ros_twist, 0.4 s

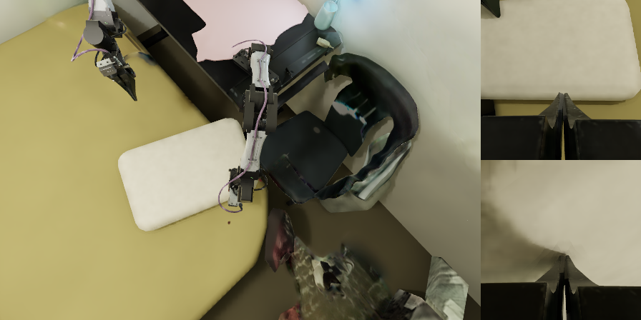R -359 -564 99, -21 22 -95, -57 77 30, 0. L -419 -126 348, -39 -85 -35, -89 44 -7, 0. Camera -538 -662 1111, 25 11 -96, 65 -76 8

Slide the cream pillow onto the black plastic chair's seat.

right_twist: {linear: {x: -0.002, y: -0.055, z: -0.002}, angular: {x: -0.03, y: -0.09, z: -0.05}}
right_gripper: {position: 0.000}
left_twist: {linear: {x: -0.004, y: 0.025, z: 0.088}, angular: {x: -0.09, y: 0.05, z: 0.07}}
left_gripper: {position: 0.000}
